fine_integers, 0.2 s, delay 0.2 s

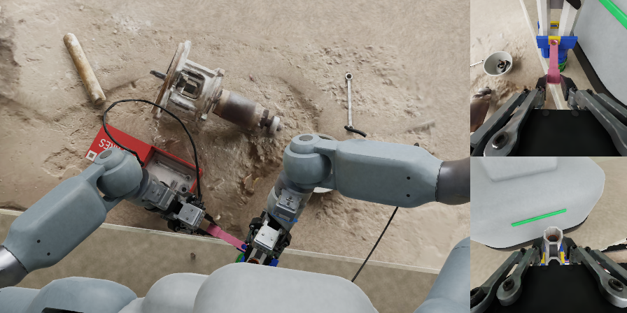R 119 7 337, -70 25 -67, 32 95 1, 34. L 190 112 280, -23 -65 -73, -94 33 0, 24. Camera 100 44 1551, 21 3 -98, 14 -99 0
11945,669,33696,-3748,-22839,-1827,3401,18974,11184,28018,14317,-20089,5633,2390

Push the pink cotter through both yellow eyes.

11945,670,33704,-3746,-22840,-1828,0,18590,9771,28127,14280,-20054,5699,0
